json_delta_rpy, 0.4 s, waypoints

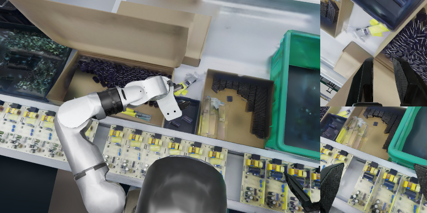R 161 -275 249, 72 34 -61, 38 -92 -6, 82. L 351 72 146, 46 -18 -87, -43 81 -39, 21. Camera 50 34 766, 36 9 -93, 22 -98 -1

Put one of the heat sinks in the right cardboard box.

{"right": {"position": {"x": 0.0, "y": 0.0, "z": 0.1}}, "left": {"position": {"x": -56.5, "y": 40.9, "z": -60.8}, "rotation": {"roll": 19.7, "pitch": 15.0, "yaw": -16.4}}}
